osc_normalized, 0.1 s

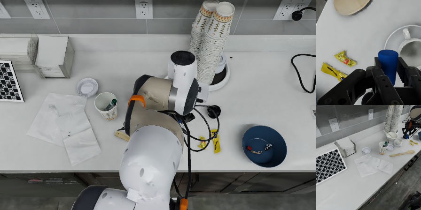R 550 -169 128, -10 -6 -99, 81 57 -12, 28. Camera 122 -73 1075, 46 -1 -89, 0 -100 1

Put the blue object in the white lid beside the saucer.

[0.025, 0.072, -0.001, 0.008, -0.006, -0.012, 1.00]
